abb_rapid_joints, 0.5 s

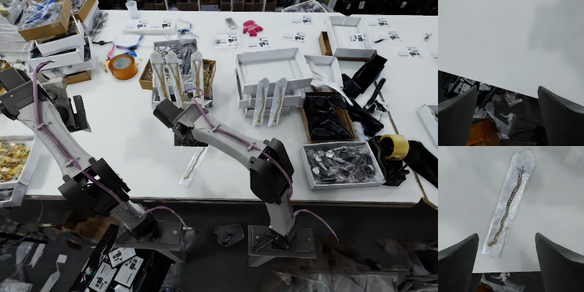R joints 55 112 104 -61 27 50, 289 95 157, 55 0 -83, 1 -100 1, 64. L joints 47 89 103 -76 14 23, 239 446 270, 48 17 -86, 34 -94 1, 70. Camera -153 -22 878, 51 3 -86, 5 -100 0
T_ROB_R: MoveAbsJ [55.1,112.0,103.7,-61.2,27.0,49.5], vmax, fine, tool0;
T_ROB_R: g_MoveTo 64.4;
T_ROB_L: MoveAbsJ [46.7,88.6,102.8,-76.3,13.7,23.4], vmax, fine, tool0;
T_ROB_L: g_MoveTo 69.6;

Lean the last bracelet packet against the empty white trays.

T_ROB_R: MoveAbsJ [48.3,127.0,113.6,-70.7,9.9,58.9], vmax, fine, tool0;
T_ROB_R: g_MoveTo 63.6;
